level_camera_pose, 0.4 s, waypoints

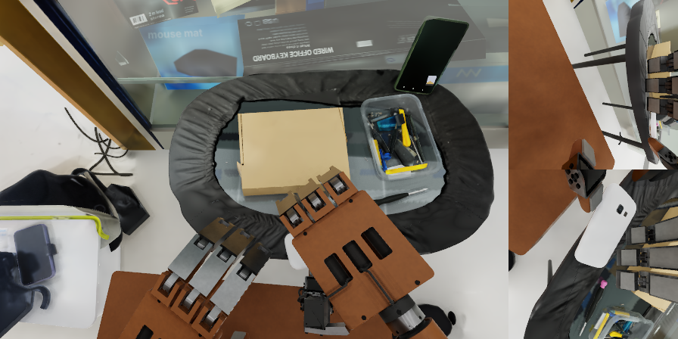R 90 541 59, 20 98 -9, -34 -1 -94, 49, tips -131 -46 137, -163 -117 125, -128 -136 127, -100 -158 117. L -57 587 -35, 25 96 12, -18 -8 98, 114, tips -132 41 142, -208 171 112, -182 201 111, -153 225 99. Camera 565, -3 93 36, 100 4 0
R523635265520598491466499406049t500500500i500500500m500500500r500500500 L486647241525596512482492598114t500500500i500500500m500500500r500500500

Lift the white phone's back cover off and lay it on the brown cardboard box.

R523634265516598491466497406048t500501501i501500501 L487647242525596512482492598114
